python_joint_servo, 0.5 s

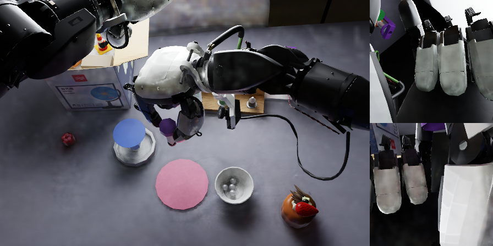R joints -10 -85 77 47 -23 -108, 434 70 136, -55 41 -73, -58 -81 -2, 26, tips 40 97 68, 43 45 73, 22 73 5, 37 71 -9, 48 71 -25. L joints -8 -64 66 12 22 86, 555 108 265, 2 -23 -97, 69 -70 18, 24, tips 45 -96 69, 44 -46 72, 22 -72 11, 34 -72 -3, 47 -70 -18. Camera 136 -7 712, 47 7 -88, 1 -100 -8
right.servo_j([-0.174, -1.477, 1.346, 0.823, -0.396, -1.880])
right.gripper.move(0.026)
right.move_thumb(0.040, 0.097, 0.068)
right.move_index(0.043, 0.045, 0.073)
right.move_middle(0.022, 0.073, 0.005)
right.move_ring(0.037, 0.071, -0.009)
right.move_little(0.048, 0.071, -0.025)
left.servo_j([-0.148, -1.112, 1.156, 0.206, 0.380, 1.507])
left.gripper.move(0.024)
left.move_thumb(0.045, -0.096, 0.069)
left.move_index(0.044, -0.046, 0.072)
left.move_middle(0.022, -0.072, 0.011)
left.move_ring(0.034, -0.072, -0.003)
left.move_little(0.047, -0.070, -0.018)

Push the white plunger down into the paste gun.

right.servo_j([-0.134, -1.319, 1.333, 0.716, -0.376, -1.761])
right.gripper.move(0.017)
left.gripper.move(0.029)
left.move_index(0.044, -0.047, 0.072)
